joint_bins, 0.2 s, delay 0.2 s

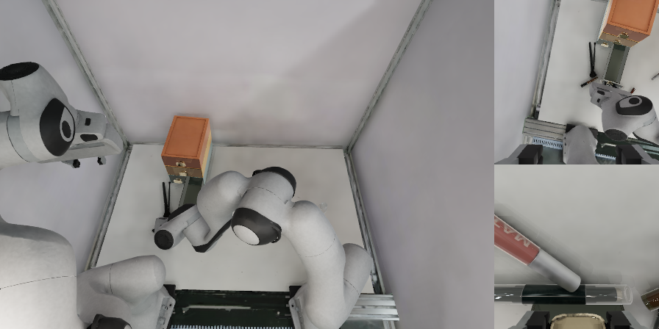R joints 52 40 13 -114 -78 139 -2, 311 208 40, 57 -6 -82, 10 100 0, 39. L joints 17 -50 -1 -127 -1 77 50, 249 367 573, 0 0 -100, 18 -98 0, 51. Camera -165 -30 1181, 56 -2 -83, 0 -100 2

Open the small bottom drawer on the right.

128 128 128 128 129 128 127 176 128 128 128 128 128 128 128 169
